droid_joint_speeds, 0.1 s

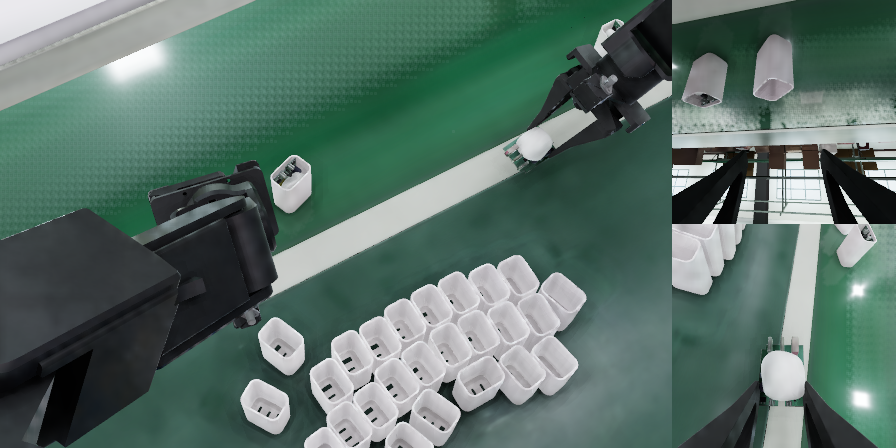R joints -51 41 59 -62 12 63 -28, 482 -240 70, 9 69 -72, 96 14 25, 33. L joints 87 -22 -126 87 -49 -41 -7, 567 119 122, 67 -13 -73, 18 98 -1, 57. Camera 121 226 915, 40 -23 -89, -49 -87 0

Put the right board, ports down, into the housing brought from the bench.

[-0.10, -0.10, 0.30, -0.58, 0.91, -0.95, -0.24, 0.78, 0.06, -0.81, -0.16, -0.12, -1.24, 1.53, 0.52, 0.42]
